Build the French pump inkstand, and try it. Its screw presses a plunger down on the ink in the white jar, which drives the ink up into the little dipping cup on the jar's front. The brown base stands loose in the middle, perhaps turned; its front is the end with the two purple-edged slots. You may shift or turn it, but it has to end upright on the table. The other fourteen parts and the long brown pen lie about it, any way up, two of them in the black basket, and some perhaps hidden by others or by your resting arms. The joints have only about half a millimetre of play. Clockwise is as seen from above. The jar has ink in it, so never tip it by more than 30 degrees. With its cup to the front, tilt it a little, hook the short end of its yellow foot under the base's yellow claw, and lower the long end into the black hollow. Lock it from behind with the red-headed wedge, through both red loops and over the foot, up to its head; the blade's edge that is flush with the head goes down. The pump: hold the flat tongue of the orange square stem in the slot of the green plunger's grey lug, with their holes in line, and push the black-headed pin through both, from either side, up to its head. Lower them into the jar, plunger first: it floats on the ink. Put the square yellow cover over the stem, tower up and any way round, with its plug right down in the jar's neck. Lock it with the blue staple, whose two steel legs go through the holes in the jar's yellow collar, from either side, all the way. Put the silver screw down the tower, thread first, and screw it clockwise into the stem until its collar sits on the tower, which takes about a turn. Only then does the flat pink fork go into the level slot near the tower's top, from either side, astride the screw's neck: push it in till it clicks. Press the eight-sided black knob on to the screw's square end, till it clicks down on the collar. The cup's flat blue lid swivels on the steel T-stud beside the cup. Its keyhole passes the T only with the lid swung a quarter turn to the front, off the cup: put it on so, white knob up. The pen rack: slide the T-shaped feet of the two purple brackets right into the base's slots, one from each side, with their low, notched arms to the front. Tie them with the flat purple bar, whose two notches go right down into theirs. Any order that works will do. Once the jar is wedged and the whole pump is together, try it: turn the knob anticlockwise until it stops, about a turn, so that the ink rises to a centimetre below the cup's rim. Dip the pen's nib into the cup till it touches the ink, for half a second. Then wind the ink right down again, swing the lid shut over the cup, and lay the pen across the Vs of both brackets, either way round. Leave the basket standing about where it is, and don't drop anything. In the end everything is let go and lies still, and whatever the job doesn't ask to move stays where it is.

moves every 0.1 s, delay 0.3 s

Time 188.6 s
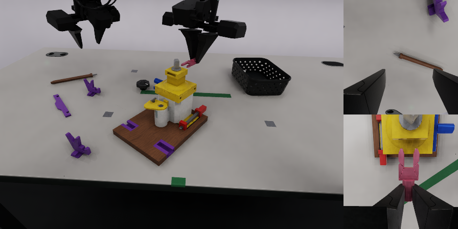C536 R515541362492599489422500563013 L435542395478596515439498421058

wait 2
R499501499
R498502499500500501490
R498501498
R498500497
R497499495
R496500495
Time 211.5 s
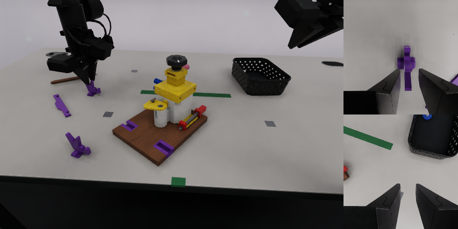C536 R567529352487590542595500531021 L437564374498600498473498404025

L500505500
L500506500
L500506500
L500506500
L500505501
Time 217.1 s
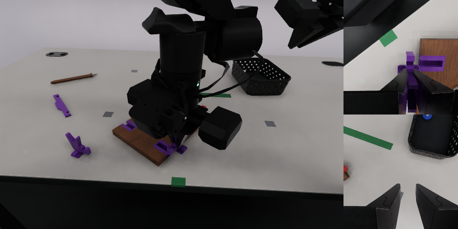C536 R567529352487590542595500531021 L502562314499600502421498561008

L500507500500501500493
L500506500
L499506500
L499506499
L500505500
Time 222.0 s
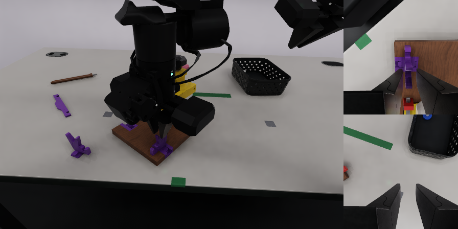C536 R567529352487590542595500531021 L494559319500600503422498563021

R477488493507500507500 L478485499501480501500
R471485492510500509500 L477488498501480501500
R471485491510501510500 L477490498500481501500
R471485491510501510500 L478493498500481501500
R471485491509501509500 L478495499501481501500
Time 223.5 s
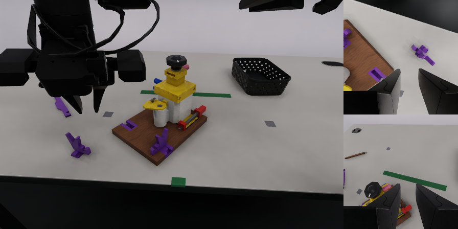C536 R532511343460555573592521534021 L462546316489599506404491475024

R485493496505501505500 L487506500501489500500
R483491495505500505500 L486506499500488500500
R491496497503500503500 L493503499500493500500
R497500499 L498501500501485499500
L500501500502475499500
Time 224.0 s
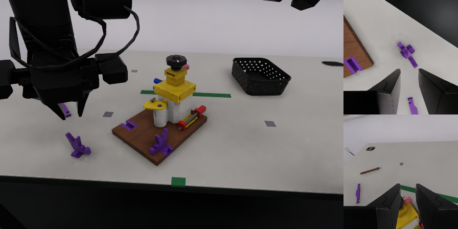C536 R521504340455539580589527537021 L454549315486599505414490450024

L500500500504460498500
L500500500505451497500
L500500500505447496500
L500500500504447496500
L500500500504447496500
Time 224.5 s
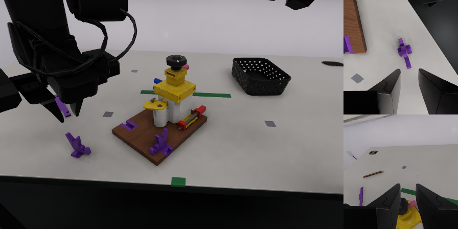C536 R519504340454536581589528537021 L453549314486599504442495418024

L501500500505447496500
L501500500505448497500
L501500500505448497500
L500500500504447496500
L500500500505447496500
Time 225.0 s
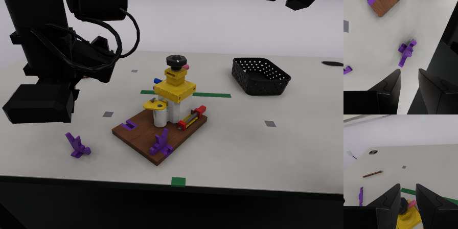C536 R519504340454537581589528537021 L454549313488599503531506405024

L500500500505447496500
L500500500504447496500
L500500500504447496500
L501500500505447497500
L501500500505447497500
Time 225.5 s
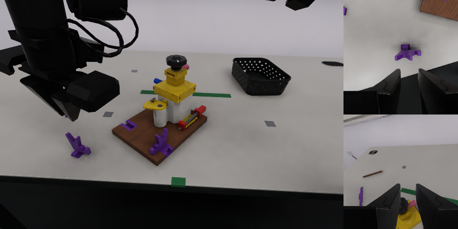C536 R519504340454537581589528537021 L456550313490599504594510467024

L500500500505447496500
L500501500505447496500
L500500500504448496500
L500500500503456497500
L500500499503464498500
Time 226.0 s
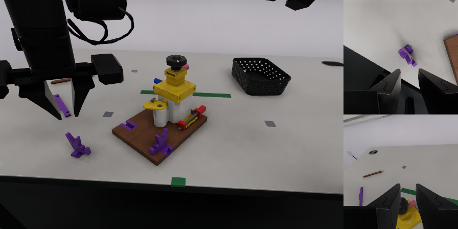C536 R519504340454537581589528537021 L457550315491599506583505556024

L500505500502481499500
L499509501501494499500
L499511500
L499509500
L499507500
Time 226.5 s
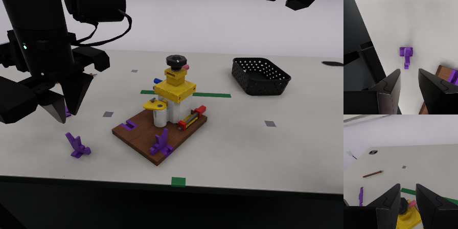C536 R519504340454537581589528537021 L456550316490599507536497593024

L499506501
L500506501
L499507500
L500505500
L500502500
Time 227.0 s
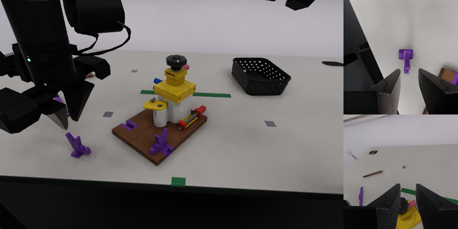C536 R519504340454537581589528537021 L456554317490599507538497593024

hold
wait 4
L499511501
L497520501499500501500
L497520501
L498516501
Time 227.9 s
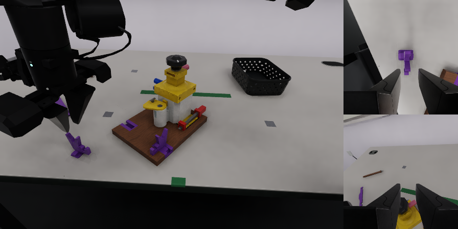C536 R519504340454537581589528537021 L456556317490599507538497593024

L498514500
L499512501
L499510500
L499507500
L498506500
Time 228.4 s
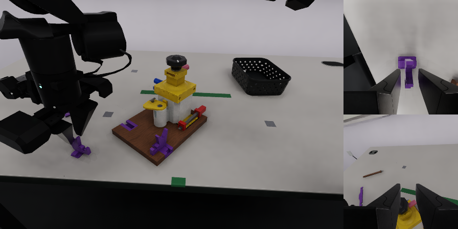C536 R519504340454537581589528537021 L455565317490599507538498593024

L499506500
L499506500
L499506500
L499506500
L499504499
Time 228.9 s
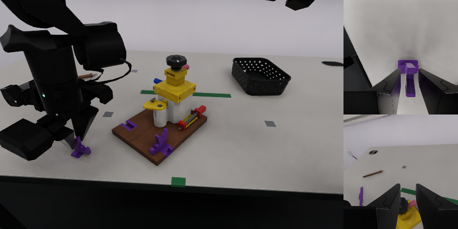C536 R519504340454537581589528537021 L454568318490599507538498593024

hold
L499500499500500500476
L499500499500500500476
L500500500500500500487
L500500500500500500494
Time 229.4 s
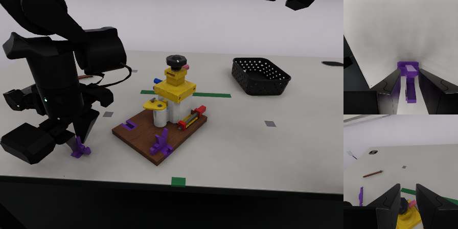C536 R519504340454537581589528537021 L454570318490599507538497593024

L500500500500500500494
L500500500500500500494
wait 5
L500487500
L500473500
L504470507501506499494
L507474513501512498494
L511480520502517497494
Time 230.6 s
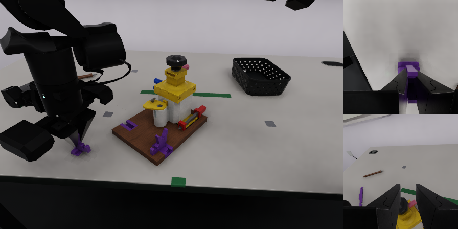C536 R519504340454537581589528537021 L454567318490599507538497593008

L512484522502519497494
L512490522501519497494
L513493523502519497493
L513498523502519497493
L513502523502519497493
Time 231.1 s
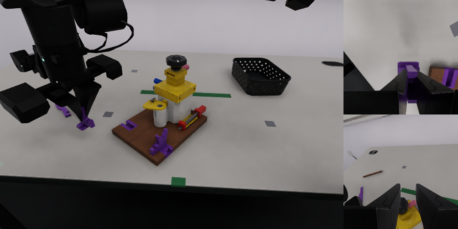C536 R519504340454537581589528537021 L459556325496599510558494581008

L513507523502519496493
L513510523502519496493
L512512521501517497493
L510513517501514498493
L507511513501510498493
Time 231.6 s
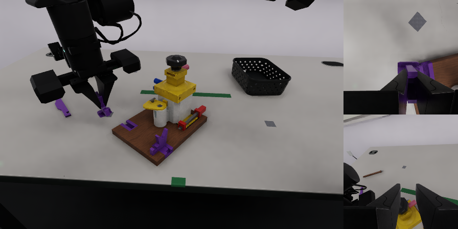C536 R519504340454537581589528537021 L464557334505599511579489561008

L504507508501506499493
L503502504502514501493
L501500500503524503493
L501499501505539505493
L500500500506547506493
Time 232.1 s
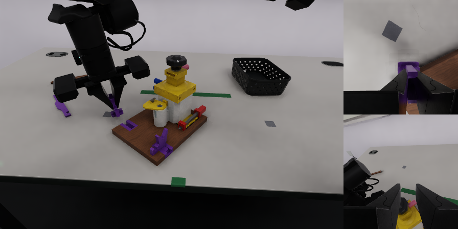C536 R519504340454537581589528537021 L469562341512599510590485541008

L500500500506551507493
L500500500506550507493
L500500500505542506493
L500500500504534505493
L501504500502518502493
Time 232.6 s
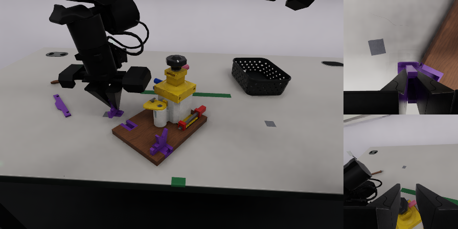C536 R519504340454537581589528537021 L468563340511599508595492470008

L501507500501506501493
L501509499
L501507499
L501506499
L501506500
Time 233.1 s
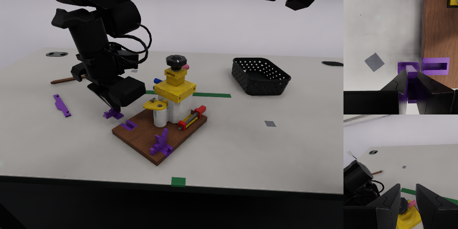C536 R519504340454537581589528537021 L468564339510599508577497436008

L501506500
L501506499
L500504500
hold
hold
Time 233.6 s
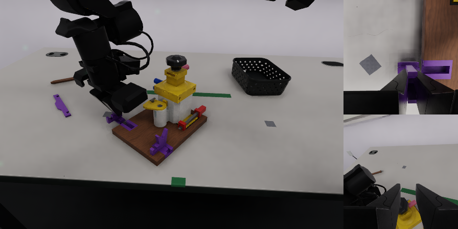C536 R519504340454537581589528537021 L468568339510599508577497436008

hold
L502500498
L503500497
L504500496
L505500497
L506500496
L507500495
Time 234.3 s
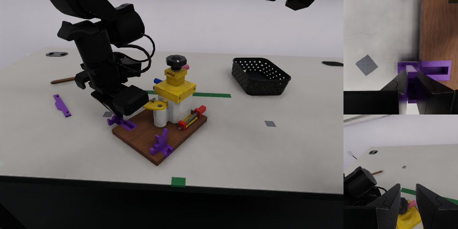C536 R519504340454537581589528537021 L469568338510599508577497436008

L509500493499500500493
L510500492
L508501494
L506500496
L505500496
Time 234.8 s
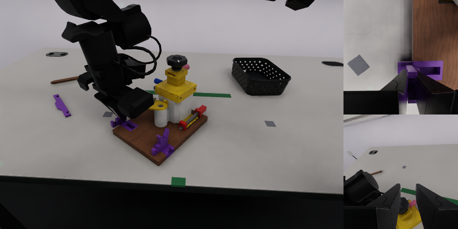C536 R519504340454537581589528537021 L472568336509599508577498436008

L506501495
L505500495
L504500497
L504500498
L504500497
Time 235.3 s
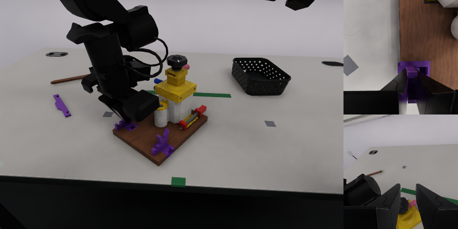C536 R519504340454537581589528537021 L475568334509599508577498436008

L503501497
hold
hold
hold
L500500500500500500514
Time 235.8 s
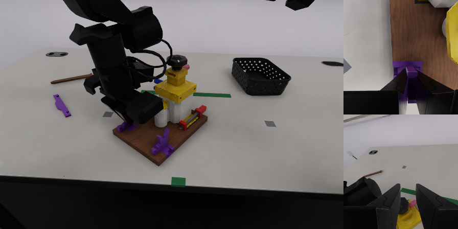C536 R519504340454537581589528537021 L476568332509599508577498436008

L500500500500500500509
L500500500500500500507
hold
hold
hold
hold
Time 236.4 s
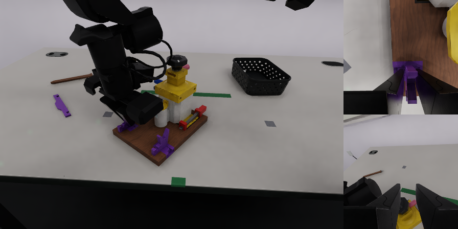C536 R519504340454537581589528537021 L476568332509599508577498436017

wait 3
L499486498
L497472497
L492466500500496500514
L487469503499493500514
L479476510498487499509
L473483514498483499500
L482491510499488500500
L482492510499488500500
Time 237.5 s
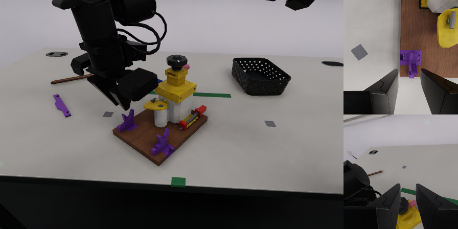C536 R519504340454537581589528537021 L473557332509599508580498440029

L476491514498484500500
L468490519498479500500
L469492518498479500500
L469494518498480499500
L469495518498480499500
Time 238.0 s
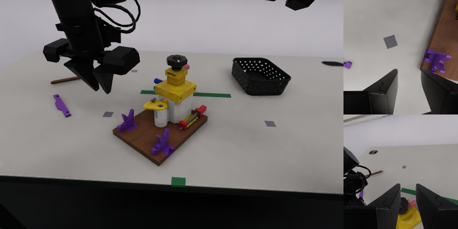C536 R519504340454537581589528537021 L461550340507600507594496466030

L468497517498479500500
L469499517498479500500
L469501518498480500500
L469501518498480499500
L469503517497479499500
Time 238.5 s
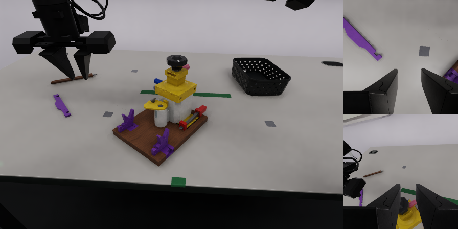C536 R519504340454537581589528537021 L447548349504600506600495502030

L469504518497479500500
L469506518497479500500
L470507517498481500500
L481505510499488500500
L485506509499489500500
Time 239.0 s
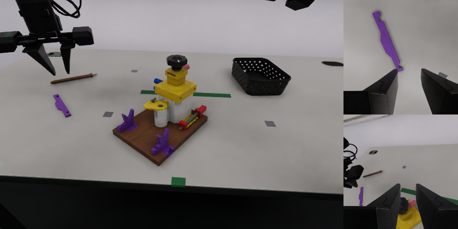C536 R519504340454537581589528537021 L432549359503600503593496537030

L486507510499488499500
L483508510499487499500
L490505505499493500500
L495507503500497500500
L497509503
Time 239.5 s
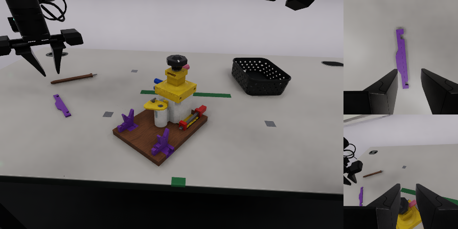C536 R519504340454537581589528537021 L422553365502600501581498559030

L497509502
L497507501499499500500
L498507501
L498506502
L498506502
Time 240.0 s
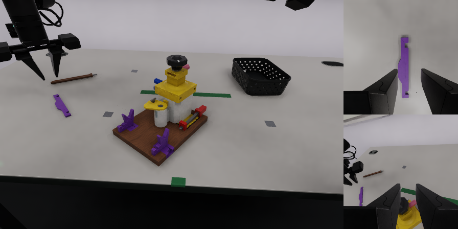C536 R519504340454537581589528537021 L419556367502600501578498563030

L498506501500499500500
L499505501
L500502500
hold
hold
